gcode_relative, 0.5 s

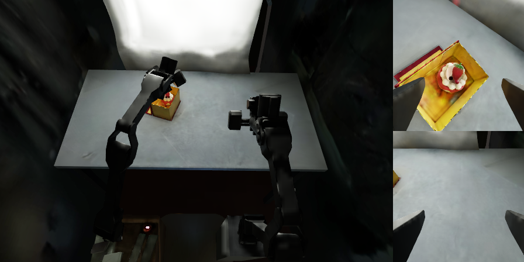R 357 -245 274, 77 0 -64, 0 -100 0, 86. L 570 96 176, 66 10 -74, 45 -85 29, 82. Camera -110 -46 919, 52 0 -85, 2 -100 2

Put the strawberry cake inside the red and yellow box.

T2 G91 G1 X-2.5 Y-0.7 Z4.2 A0.2 B0.0 C0.0 S86.0
